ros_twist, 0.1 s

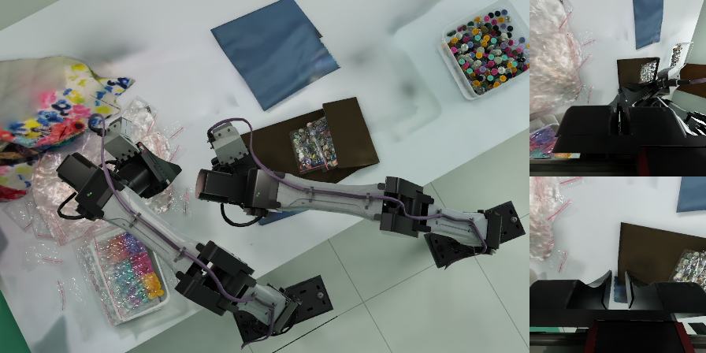R 303 213 53, 52 5 -85, 11 -99 1, 27. L 351 332 150, 39 -59 -71, -4 -78 63, 0. Camera 126 217 1365, 12 -4 -99, -36 -93 0

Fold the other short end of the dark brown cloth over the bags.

right_twist: {linear: {x: 0.007, y: 0.035, z: -0.010}, angular: {x: 0.00, y: -0.06, z: 0.00}}
right_gripper: {position: 0.028}
left_twist: {linear: {x: 0.000, y: 0.000, z: 0.000}, angular: {x: 0.00, y: 0.00, z: 0.00}}
left_gripper: {position: 0.000}
